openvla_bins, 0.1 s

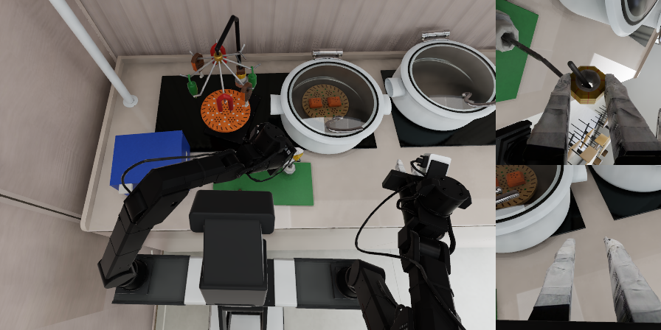R 389 -2 644, 27 -65 71, 96 26 -13, 28. L 135 -29 747, 72 -12 68, 49 -61 -62, 27. Camera 844, -1 -37 -93

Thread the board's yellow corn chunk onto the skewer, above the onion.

128 128 128 128 128 128 70 129 129 128 138 118 132 41
